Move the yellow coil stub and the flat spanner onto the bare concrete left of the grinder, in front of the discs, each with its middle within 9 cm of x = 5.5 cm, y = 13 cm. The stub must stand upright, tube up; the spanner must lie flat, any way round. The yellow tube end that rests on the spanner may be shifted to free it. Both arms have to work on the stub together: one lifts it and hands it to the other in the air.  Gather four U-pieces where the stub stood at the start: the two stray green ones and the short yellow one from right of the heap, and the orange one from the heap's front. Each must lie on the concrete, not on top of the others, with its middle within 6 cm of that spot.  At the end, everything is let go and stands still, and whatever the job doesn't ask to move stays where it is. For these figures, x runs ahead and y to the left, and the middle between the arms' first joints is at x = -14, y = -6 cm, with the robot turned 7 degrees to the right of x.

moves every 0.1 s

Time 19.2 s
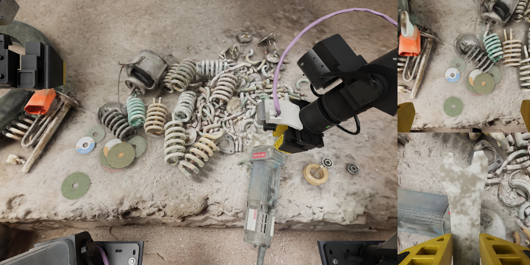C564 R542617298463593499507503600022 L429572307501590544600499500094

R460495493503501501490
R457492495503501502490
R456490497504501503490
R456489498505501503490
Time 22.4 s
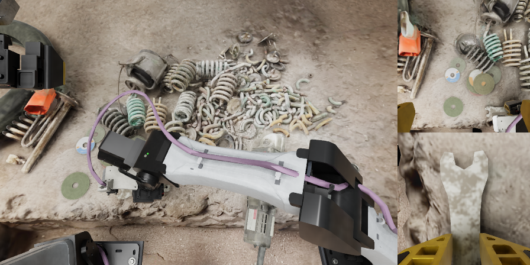C564 R464646277469595495491502600022 L429572307501590544600499500094

R495506500
R496507500
R496505500
R497503500
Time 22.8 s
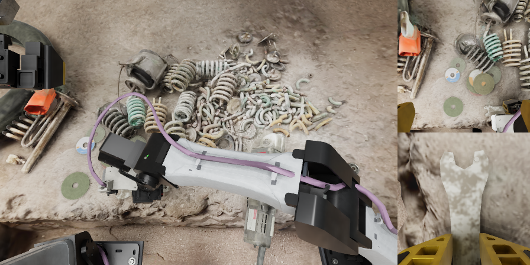C564 R463647277468595495491502600022 L429572307501590544600499500094

R498503499
R499502499
R499502499
R499502499
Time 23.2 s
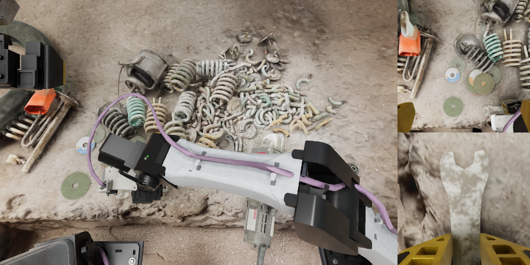C564 R463647278468595496491501600022 L429572307501590544600499500094

R500502499
hold
hold
R501501499
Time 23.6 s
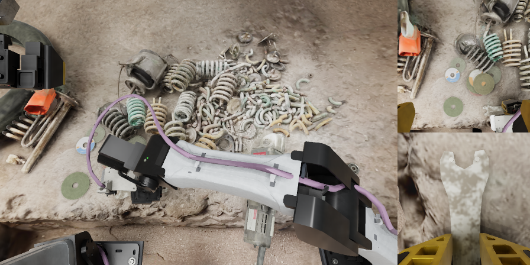C564 R462647277467594497492501600022 L429572307501590544600499500094

hold
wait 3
R501501499500500499517
R501501499500500499517
R502501499500499499515
